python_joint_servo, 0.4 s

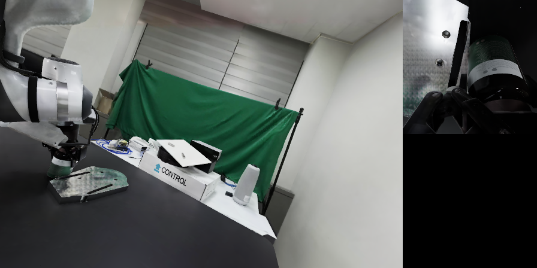R joints 26 32 -18 -136 -45 196 47, 540 154 61, 38 10 -92, -22 97 2, 64. Camera 81 -367 349, 98 22 -4, 21 -90 37
arm.servo_j([0.456, 0.560, -0.322, -2.373, -0.789, 3.423, 0.815])
arm.gripper.move(0.064)

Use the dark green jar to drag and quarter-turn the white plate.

arm.servo_j([0.389, 0.528, -0.300, -2.405, -0.847, 3.412, 0.777])
arm.gripper.move(0.024)
